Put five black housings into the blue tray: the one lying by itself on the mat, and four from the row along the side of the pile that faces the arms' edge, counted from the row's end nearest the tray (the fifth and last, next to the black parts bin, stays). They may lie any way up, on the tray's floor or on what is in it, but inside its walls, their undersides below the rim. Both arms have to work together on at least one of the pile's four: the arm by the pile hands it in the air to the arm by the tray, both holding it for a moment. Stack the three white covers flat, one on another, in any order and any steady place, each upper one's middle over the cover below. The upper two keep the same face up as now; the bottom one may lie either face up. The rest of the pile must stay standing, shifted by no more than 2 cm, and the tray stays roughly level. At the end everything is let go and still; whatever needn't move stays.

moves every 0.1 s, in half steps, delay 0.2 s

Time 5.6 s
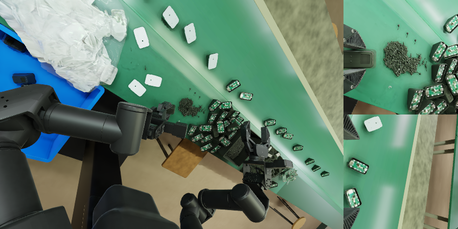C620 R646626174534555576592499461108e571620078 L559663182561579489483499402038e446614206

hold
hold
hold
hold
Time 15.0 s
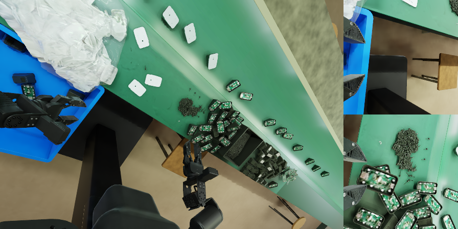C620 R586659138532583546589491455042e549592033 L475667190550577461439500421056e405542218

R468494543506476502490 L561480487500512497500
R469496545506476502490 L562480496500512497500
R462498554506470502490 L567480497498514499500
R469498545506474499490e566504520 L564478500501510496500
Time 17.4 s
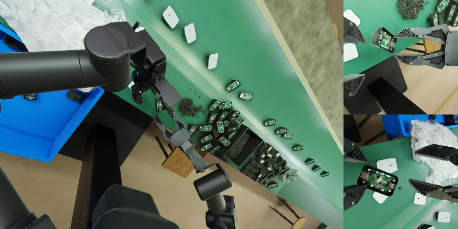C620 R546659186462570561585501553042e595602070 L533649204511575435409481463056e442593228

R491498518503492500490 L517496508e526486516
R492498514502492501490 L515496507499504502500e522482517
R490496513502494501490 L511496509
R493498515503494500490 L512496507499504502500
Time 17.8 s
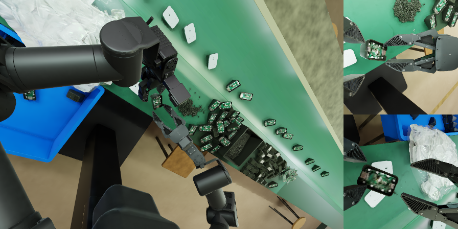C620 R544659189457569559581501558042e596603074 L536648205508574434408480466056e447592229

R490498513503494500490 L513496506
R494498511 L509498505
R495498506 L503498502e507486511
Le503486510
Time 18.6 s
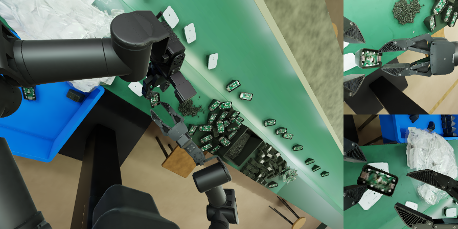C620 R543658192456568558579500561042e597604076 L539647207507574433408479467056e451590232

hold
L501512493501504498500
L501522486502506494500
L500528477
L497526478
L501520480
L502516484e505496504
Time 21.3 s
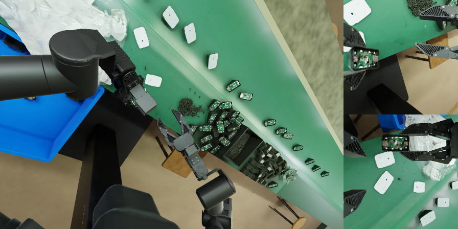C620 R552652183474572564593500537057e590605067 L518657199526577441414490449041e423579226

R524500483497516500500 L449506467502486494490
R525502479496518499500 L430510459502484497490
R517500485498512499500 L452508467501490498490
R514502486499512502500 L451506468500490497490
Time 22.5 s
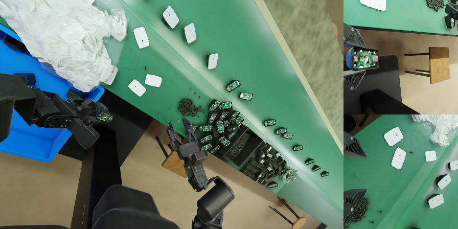C620 R564653174496576565600500507057e579605056 L487661186548576456431502428041e404546217

R525508469501510498500 L439504490498490499490
R527512457500512500500 L419508489496488502490
R515508468500508500500 L445506492497492500490
R516508464500506500500 L445508495499494502490e506486505
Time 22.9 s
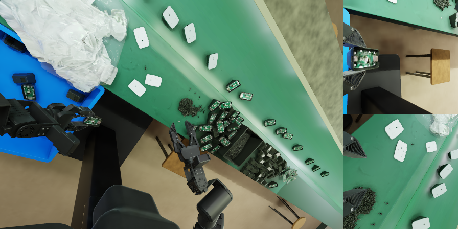C620 R568653169501574567600500499057e579600049 L475662184551575459436501423041e404540215

R522506456504506501500 L438508497498492499490e506488505
R528512443504508498500 L422512499499490502490
R515516453 L444510496499492502490
R512518453499506502500 L451522497499494502490
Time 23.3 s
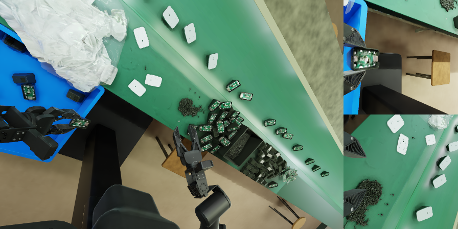C620 R573653163505571570600499494057e578590040 L463664183554575462441502419041e404538215

R522510453504508501500e490432461 L450536498498492499490
R526516439503510500500e482426458 L438546497497490500490
R515516453 L460530496497494500490
R513518454500506500500 L474542497
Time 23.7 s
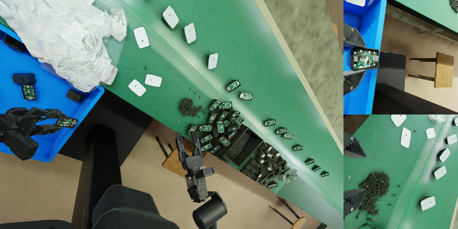C620 R577654155509569572599499489057e575578032 L453670184556574464446501416041e403542215

R522514456504508498500 L481558498
R525524440503510500500 L478570495
R515516458502506501500 L485546496
R518522455500508500500 L494548498
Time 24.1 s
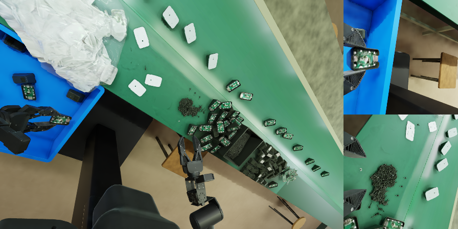C620 R580656147512566574599499484057e569570027 L448680183556574464446501416041e403552215

R524522458504508498500 L498558499
R523530452503508500500 L502560497
R517522465502506501500 L501544498
R514522473502506501500 L501534498
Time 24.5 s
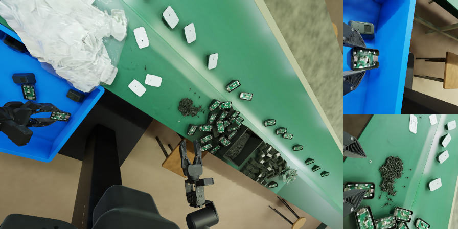C620 R584660140516564575598499480057e564566024 L447690183556574464446501416041e403562214

R515520478503506500500 L501528498
R512522479 L503526500
R510516485501504498500 L503522500
R509514489 L504516498
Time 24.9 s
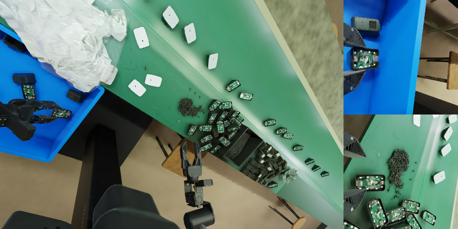C620 R587664135518563575597500476057e561566024 L446697183556575464446500416041e404569213

R507512491503502500500 L504514498
R509510492 L504514498
R507512488500502500500 L504514498
R507510491500504500500e484508500 L506512499
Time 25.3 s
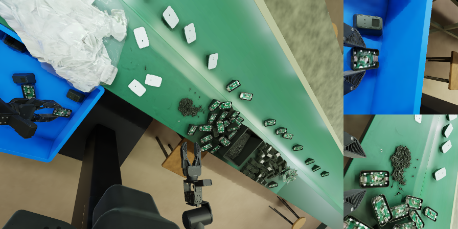C620 R589666133520562576597500475057e559567024 L446700183556575464446500416041e404572213

R504508495e484508500 L503508500
R501504498 L504504501
L504502501
L506500499
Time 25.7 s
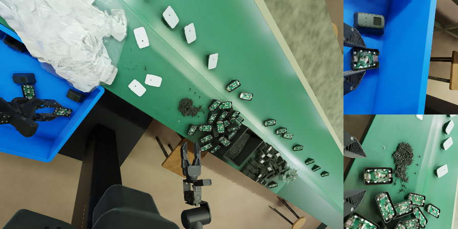C620 R589667132521562576596500473057e557568024 L446701183556575464446500416041e405574212

L506500499
L506500499
L506500499
hold
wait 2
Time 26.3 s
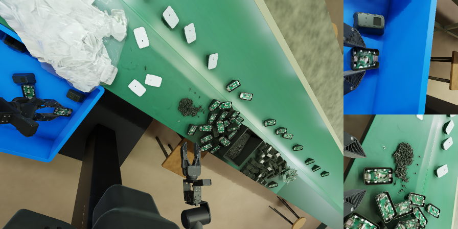C620 R589667132521562576596500473057e558570024 L447701183556574464446500416041e405575212

hold
R506514515 L500500500500500500516
R511528532 L500500500500500500516
R513530541 L500498500500500500515
R513526544 L500498500500500500507
R511520534 L499494502
R508514525 L496490502
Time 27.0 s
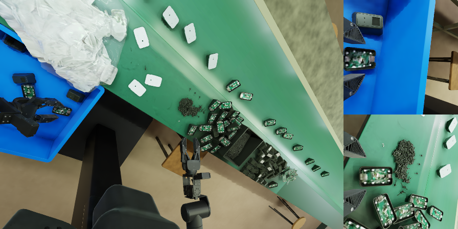C620 R591674138521562576596500473057e559576026 L447701183557574464446500416056e405574212

R506508512501500498460 L496482502
R503502505501500498460 L499476502
R502498501500500500460 L499474502
R500498500500500500460 L499474502
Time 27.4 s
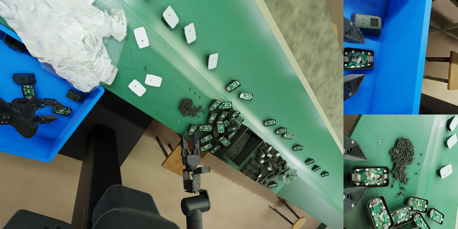C620 R592676141521561576596500473041e561581028 L447698183557574464446500416056e404571213

R500486500500500500460 L499460502
R500476497500500500460 L497444500
R499462494 L497426500
R497456490 L498416499
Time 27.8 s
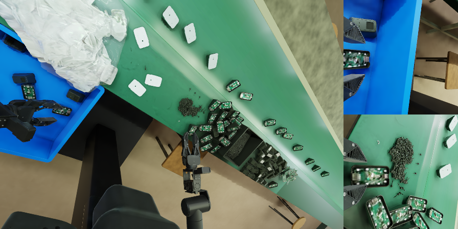C620 R592673141521561576596500473041e561579028 L447690183557574464446500416056e403562214

R496446492e488460483 L498412499
R496442489e484456482 L497412498
R498462493 L497448498
R498488496 L497482498
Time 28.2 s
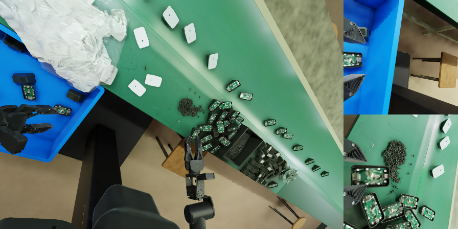C620 R592663140521561576596500473041e560573025 L447673184557574464446501416056e403549215

L498498496
L498498496
L498498496
L497500498
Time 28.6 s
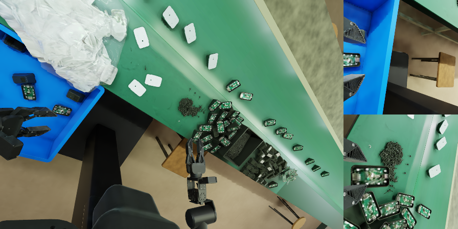C620 R592662139521561576596499474041e559570024 L447671183557574464446501416056e403544215

L496500499
hold
hold
hold
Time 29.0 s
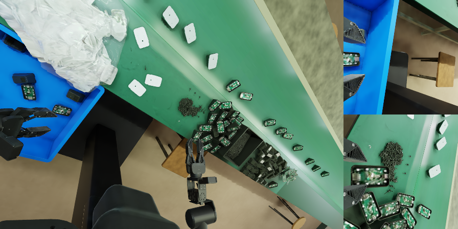C620 R592662139521561576596500474041e559571024 L447671183557574464446500416056e403543215

hold
R488494516500498500490 L528494500502504501500
R475488531500496500490 L558488501502508501500
R479486529 L556488504501506498500
R481488531501492498490 L555488505501506498500
R474490536498486499490 L562488503502508501500
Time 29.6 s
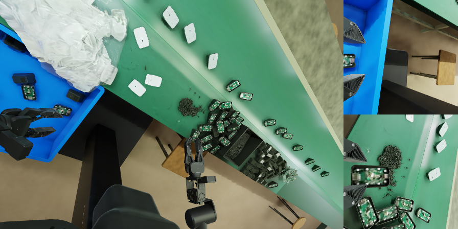C620 R588660143520562576597500475041e561572025 L454669183555575463443500418056e403542216

R468486543500484500490 L580482505501510498500
R467486545500484500490 L579482504501510498500
R464490545500484500490 L580482505502510497500
R464488548501482498490 L582482504502510497500
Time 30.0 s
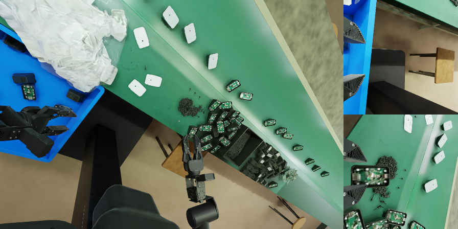C620 R583659149512563576599500484041e566574027 L466667183551576459438499421056e404541216

R478492531501488498490 L554488502501506498500
R478494531500490500490e514524514 L555486505501506498500
R468498536497486500490e517532521 L563486507502508501500
R463490547501482498490 L584480511502510497500
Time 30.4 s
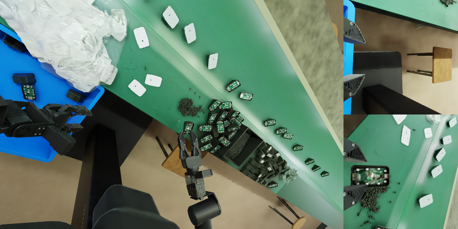C620 R577659156506564577600500493041e571579030 L476665183548577457434499425056e404543217

R479492532501490498490 L553486507501506496500
R479496529501490498490 L552486511500508497500
R468498536500486500490 L560484515502512501500
R462496544498482499490 L583478521502512497500
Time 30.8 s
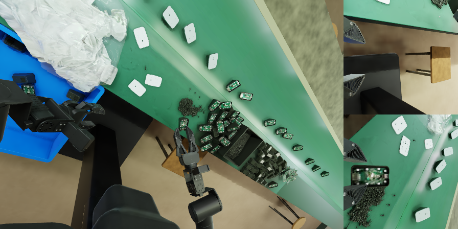C620 R571658162499565576600500501041e575584035 L487663184545577454430498429056e405548218

R478494531501488498490 L554484512502508497500
R478492534503490500490 L550484517502508497500
R468500536498486499490 L559484522500512500500
R464498545498484499490 L579478530501514498500
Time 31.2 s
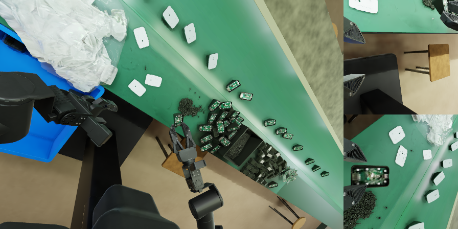C620 R565658168492565575599500511041e578591040 L498660187541578452425499434056e406556219

R479494532501490498490 L551484523502508497500
R479494532503490500490 L551484523502506497500
R470500538500486500490 L557484528503510500500
R465500544500484497490 L578476534502514497500
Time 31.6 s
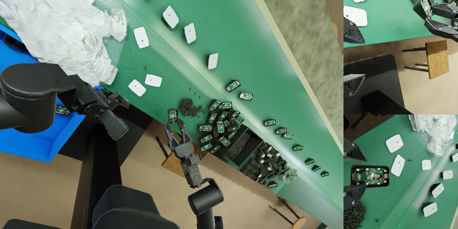C620 R559658174485566574598500520041e580597047 L508658190537578449420498440056e411566222

R481496531501490498490 L550484524502508497500
R479496529501490498490 L550486524502506497500e530550504
R471502536498486499490 L556484529502510501500e546562506
R466498542500484500490 L569478529501510498500
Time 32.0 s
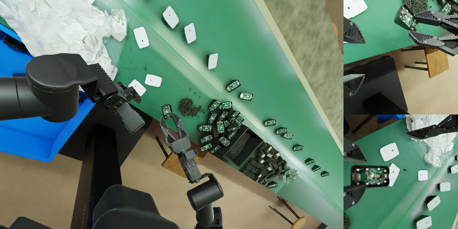C620 R553658180479567571596500528041e582603055 L518655195533579447416499446056e417576224

R482496532501490498490 L550484524501508498500
R486498524500492497490 L539486518501506498500
R484502523498492499490 L536490516500506500500
R484500523500492500490 L534490515500506500500
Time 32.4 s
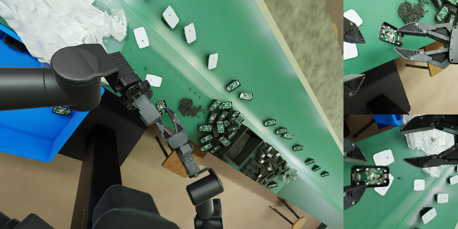C620 R548658186473568569593500536041e583608063 L528652200529579446413499452056e426585225

R491500518 L528492512
R492500514501496498490 L524492509501504498500
R493500512 L518494507
R494502511498496499490 L516494505500504500500
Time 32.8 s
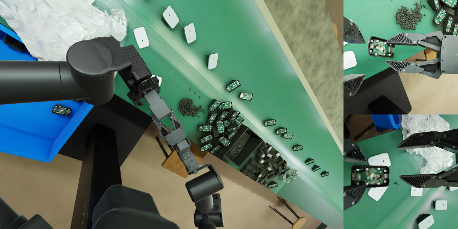C620 R545658189471567568592500540041e584610068 L534651202527579445411499454056e431588227

R495502509 L513494506
R496500512501496498490 L516494505500504500500
R494500511 L515496504
R499500507 L512496502
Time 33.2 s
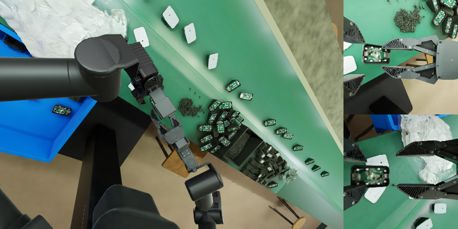C620 R543658191469568567591500542041e584611070 L536650203526579445410499456056e435589227

L504498501
hold
hold
hold
